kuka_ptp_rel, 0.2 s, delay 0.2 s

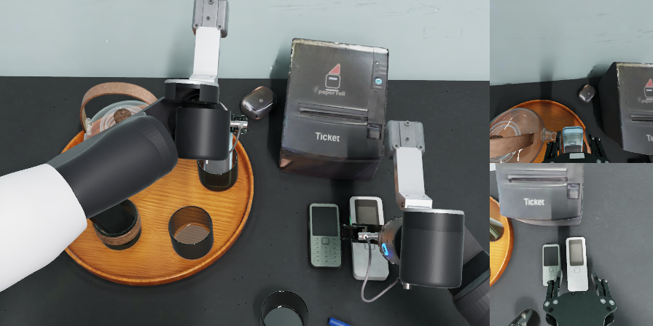R joints 30 32 -41 -100 103 45 -72, 490 -153 67, 47 3 -88, -4 -100 -5, 59. L joints -73 18 86 -62 -116 29 50, 643 80 109, 57 -3 -82, -2 -100 1, 50. Camera 96 16 848, 54 2 -84, 4 -100 0

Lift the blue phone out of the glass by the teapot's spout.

R: PTP_REL {A1 -0.06, A2 0.03, A3 1.01, A4 -1.11, A5 3.21, A6 -5.72, A7 -1.00}
R: GRIP(70.0)
L: PTP_REL {A1 -0.05, A2 -0.53, A3 0.03, A4 0.99, A5 0.02, A6 0.40, A7 -0.18}
L: GRIP(9.1)
